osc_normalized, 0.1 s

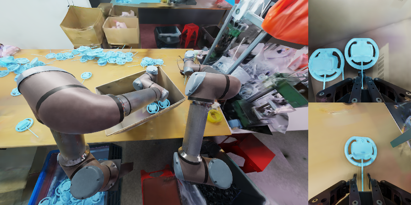R 842 -398 23, 18 -25 -95, -36 -92 17, 30. L 529 -3 40, -13 0 -99, -11 99 2, 4. Camera 75 18 755, 51 -5 -86, -5 -100 3

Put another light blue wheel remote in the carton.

[0.000, 0.000, 0.000, 0.000, 0.000, 0.000, 0.33, 0.000, 0.000, 0.000, 0.000, 0.000, 0.000, 1.00]
